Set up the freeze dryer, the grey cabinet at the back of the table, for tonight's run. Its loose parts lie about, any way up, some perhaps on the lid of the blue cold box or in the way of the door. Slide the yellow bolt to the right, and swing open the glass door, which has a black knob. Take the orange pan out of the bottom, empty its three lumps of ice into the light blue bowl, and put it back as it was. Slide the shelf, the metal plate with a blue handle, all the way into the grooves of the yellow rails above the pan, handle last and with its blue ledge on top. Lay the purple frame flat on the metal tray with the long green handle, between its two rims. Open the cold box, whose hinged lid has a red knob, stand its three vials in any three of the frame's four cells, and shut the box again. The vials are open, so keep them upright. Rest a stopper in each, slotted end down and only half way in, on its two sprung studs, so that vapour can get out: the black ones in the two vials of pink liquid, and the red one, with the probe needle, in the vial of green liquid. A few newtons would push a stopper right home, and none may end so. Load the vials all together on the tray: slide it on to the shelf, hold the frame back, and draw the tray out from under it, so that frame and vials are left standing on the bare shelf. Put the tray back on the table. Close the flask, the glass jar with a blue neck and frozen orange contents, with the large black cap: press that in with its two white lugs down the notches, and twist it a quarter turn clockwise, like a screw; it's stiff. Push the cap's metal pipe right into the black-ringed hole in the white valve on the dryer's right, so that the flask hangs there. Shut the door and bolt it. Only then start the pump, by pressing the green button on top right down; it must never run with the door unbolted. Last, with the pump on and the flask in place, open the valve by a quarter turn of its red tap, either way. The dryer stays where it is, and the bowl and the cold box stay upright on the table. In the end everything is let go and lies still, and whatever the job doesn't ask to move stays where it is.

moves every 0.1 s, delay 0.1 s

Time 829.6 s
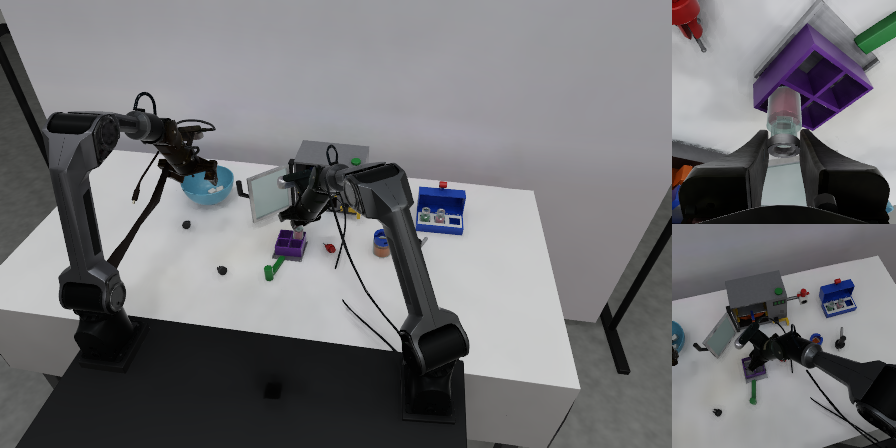C541 R477709489474588540413495452021 L413684510512590542403502525086

R497500498505500495500
hold
hold
hold
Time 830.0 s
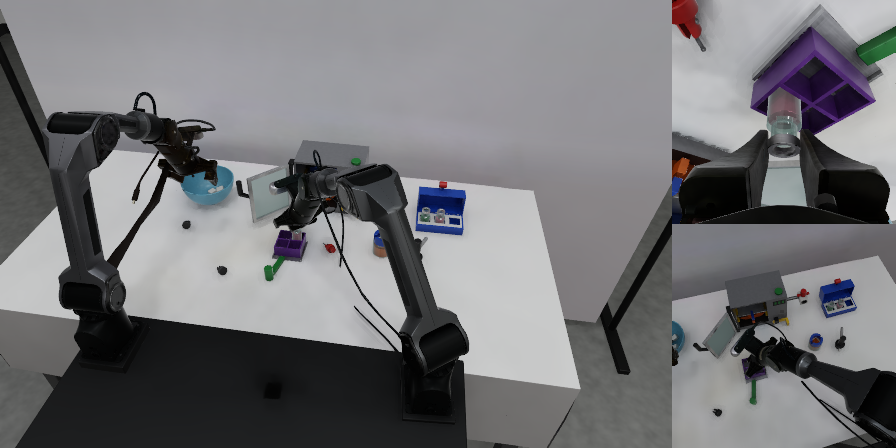C541 R476709489477588543413501451021 L413684510512590542403502525086

hold
hold
R499504500
R499507499
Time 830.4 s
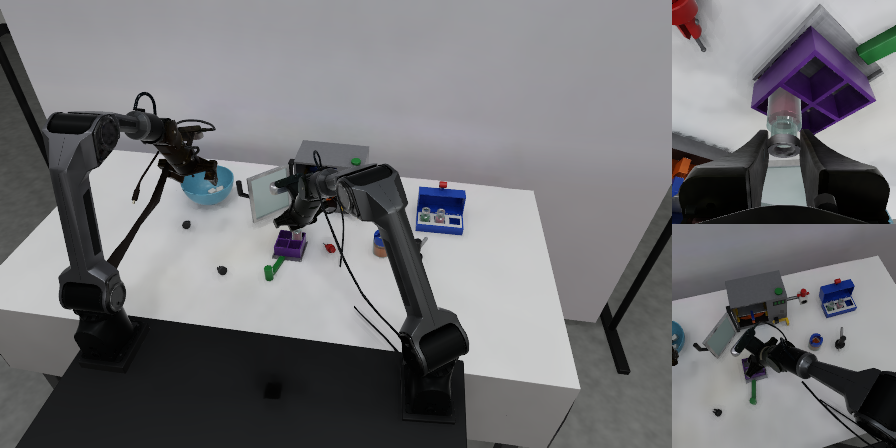C541 R476709489477587543413501452021 L413684510512590542403502525086

R499507499
R499510498
R498512498
R498512498
